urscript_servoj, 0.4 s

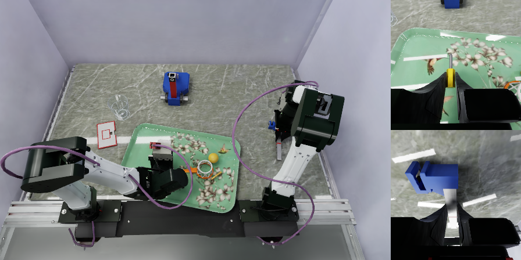R joints -19 113 72 -48 -1 -8, 300 -404 13, 2 1 -100, -17 -99 -1, 16. L joints -82 91 30 10 -70 -49, 194 55 73, 96 -6 -27, -6 -100 0, 15. Camera -197 -38 878, 53 -2 -85, -1 -100 1
servoj([-0.3279, 1.9715, 1.2497, -0.8329, -0.0146, -0.1333]) # right
rq_move(208) # right
servoj([-1.4270, 1.5932, 0.5322, 0.1769, -1.2220, -0.8626]) # left
rq_move(211) # left

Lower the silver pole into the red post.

servoj([-0.3306, 1.9617, 1.2621, -0.8705, -0.0157, -0.1361]) # right
rq_move(254) # right
rq_move(255) # left
